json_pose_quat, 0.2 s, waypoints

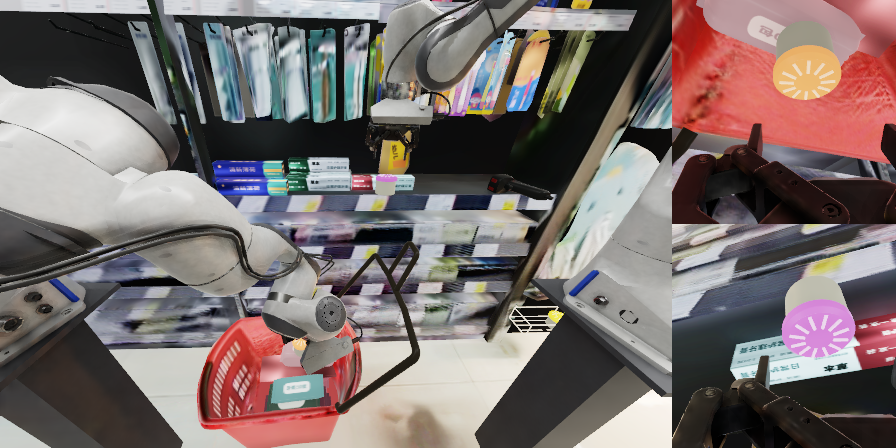R 390 -184 126, 31 -8 -95, 25 97 0, 87. L 162 91 -387, 48 26 -83, -45 89 2, 88. Camera -306 2 268, 88 -3 -48, -2 -100 1
{"right": {"position": [0.390, -0.184, 0.126], "rotation": [0.162, 0.126, 0.979, -0.019], "gripper": 0.087}, "left": {"position": [0.162, 0.091, -0.387], "rotation": [0.277, -0.219, 0.932, 0.077], "gripper": 0.088}}

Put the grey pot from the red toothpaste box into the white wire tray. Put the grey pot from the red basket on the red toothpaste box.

{"right": {"position": [0.388, -0.185, 0.127], "rotation": [0.160, 0.127, 0.979, -0.016], "gripper": 0.088}, "left": {"position": [0.158, 0.085, -0.425], "rotation": [0.249, -0.250, 0.934, 0.065], "gripper": 0.087}}
